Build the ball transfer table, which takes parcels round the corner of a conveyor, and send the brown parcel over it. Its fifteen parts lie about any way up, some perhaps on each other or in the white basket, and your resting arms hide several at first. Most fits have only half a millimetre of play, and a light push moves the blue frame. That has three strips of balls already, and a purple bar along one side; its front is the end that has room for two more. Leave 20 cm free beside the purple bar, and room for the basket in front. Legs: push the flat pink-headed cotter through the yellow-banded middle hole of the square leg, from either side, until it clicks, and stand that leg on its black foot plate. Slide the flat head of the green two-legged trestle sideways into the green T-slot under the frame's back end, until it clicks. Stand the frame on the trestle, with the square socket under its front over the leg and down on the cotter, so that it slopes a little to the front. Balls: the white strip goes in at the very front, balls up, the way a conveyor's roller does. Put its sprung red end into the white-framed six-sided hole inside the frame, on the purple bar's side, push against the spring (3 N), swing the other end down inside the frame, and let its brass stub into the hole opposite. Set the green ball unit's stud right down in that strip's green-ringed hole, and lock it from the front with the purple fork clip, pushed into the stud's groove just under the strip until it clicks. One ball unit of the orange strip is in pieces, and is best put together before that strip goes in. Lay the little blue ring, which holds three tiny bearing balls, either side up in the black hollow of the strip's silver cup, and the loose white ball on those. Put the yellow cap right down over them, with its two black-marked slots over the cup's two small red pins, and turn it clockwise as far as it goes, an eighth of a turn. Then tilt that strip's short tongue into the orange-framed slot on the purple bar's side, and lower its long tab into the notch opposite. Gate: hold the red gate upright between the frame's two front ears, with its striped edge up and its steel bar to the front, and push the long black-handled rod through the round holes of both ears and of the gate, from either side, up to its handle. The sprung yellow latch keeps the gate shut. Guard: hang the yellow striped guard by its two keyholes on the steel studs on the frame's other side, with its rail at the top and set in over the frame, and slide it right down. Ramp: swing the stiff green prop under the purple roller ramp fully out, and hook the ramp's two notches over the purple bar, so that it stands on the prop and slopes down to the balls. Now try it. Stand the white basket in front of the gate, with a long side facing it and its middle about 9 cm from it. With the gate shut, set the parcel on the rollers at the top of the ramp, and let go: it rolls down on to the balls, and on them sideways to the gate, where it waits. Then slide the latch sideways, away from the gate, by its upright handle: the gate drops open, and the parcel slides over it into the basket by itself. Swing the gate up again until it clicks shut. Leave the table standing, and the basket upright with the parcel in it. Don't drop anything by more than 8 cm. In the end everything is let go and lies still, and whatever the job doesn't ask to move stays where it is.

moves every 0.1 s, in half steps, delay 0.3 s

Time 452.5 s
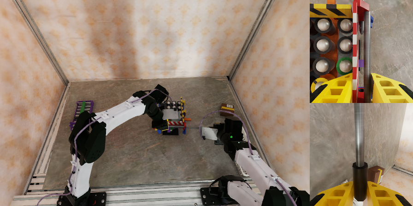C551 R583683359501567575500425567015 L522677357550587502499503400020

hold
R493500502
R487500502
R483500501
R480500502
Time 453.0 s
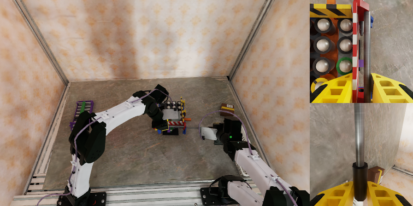C551 R582683359501567575500425567015 L522677357550587502499503400020

R480502502
R487502502
R493502502
R497502503
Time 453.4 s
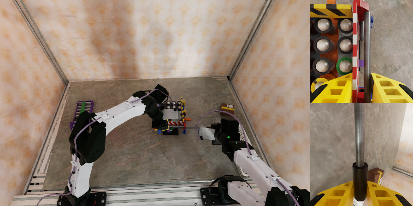C551 R579683359501566575500425566015 L522677357550587502499503400020

hold
hold
hold
hold
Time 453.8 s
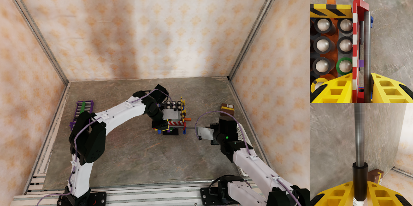C551 R578683359501566575500425566015 L522677357550587502499503400020

hold
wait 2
R493498502
R487498502
R483498501
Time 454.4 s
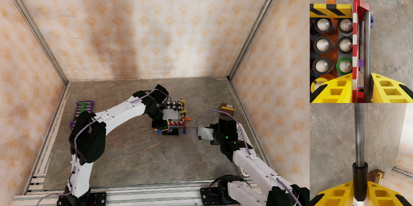C551 R578683359501567574501426567015 L522677357550587502499503400020

R483498501
R485498501
R489498501
R496498501
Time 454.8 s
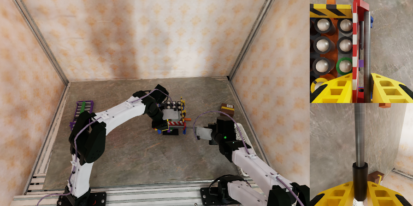C551 R576683359500566575500425566015 L522677357550587502499503400020

hold
hold
hold
hold
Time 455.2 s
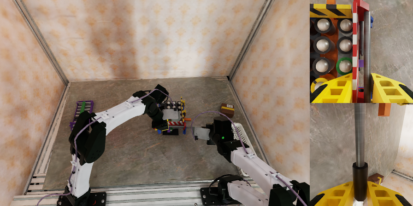C551 R574683359499566575500425566015 L522677357550587502499503400020

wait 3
R502496501
hold
hold
R494498500
R487498500
R483498501
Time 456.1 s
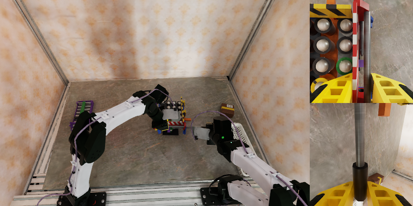C551 R574683359500567574500426567015 L522677357550587502499503400020

R483500501
R481502500
R485502500
R492502499
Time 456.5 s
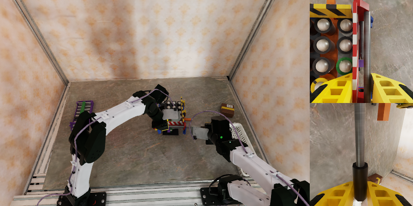C551 R572683359500566575498425566015 L522677357550587502499503400020

hold
hold
hold
R492502499
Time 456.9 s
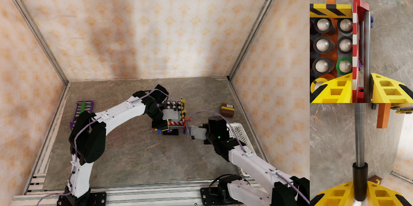C551 R570683359500567575498425566015 L522677357550587502499503400020

R487502500
R483500501
R483500501
R483500501
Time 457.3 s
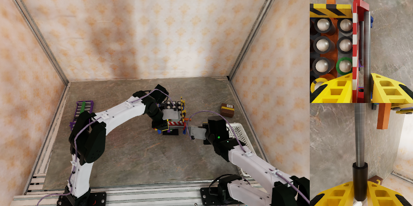C551 R570683359500567574499426567015 L522677357550587502499503400020

R487500500
R492500499
hold
hold
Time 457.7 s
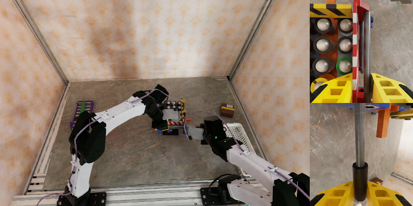C551 R567683359500567574499426567015 L522677357550587502499503400020

hold
R493500502
R487500502
R483500501
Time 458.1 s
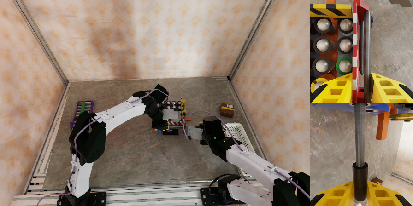C551 R566683359500567575500425567015 L522677357550587502499503400020

R481500500
R483500501
R487502500
R494502500
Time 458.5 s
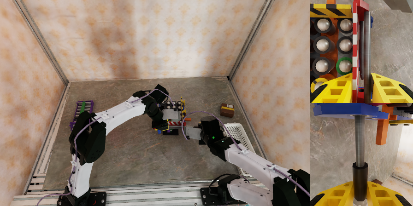C551 R564683359500567575499425567015 L522677357550587502499503400020

hold
hold
hold
R493500502
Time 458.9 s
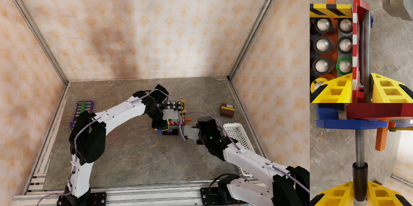C551 R562683359500567575499425567015 L522677357550587502499503400020

R487500502499500502500
R485500501
R491500501
hold
hold
